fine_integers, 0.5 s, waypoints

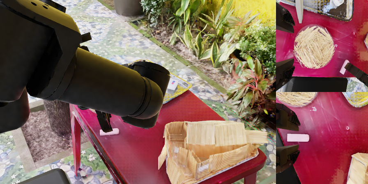R 275 103 40, 24 -10 -96, -38 -92 0, 38. L 318 343 34, 13 -56 -82, -97 -23 0, 66. Camera -25 -615 740, 40 70 -59, 86 -50 0
27545,10251,4000,30032,-5964,4009,3774,31773,34262,3448,21067,-16698,6577,6581

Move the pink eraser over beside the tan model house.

27444,10313,3214,29985,-6031,3928,3623,31930,34165,3071,21071,-16666,6633,6558
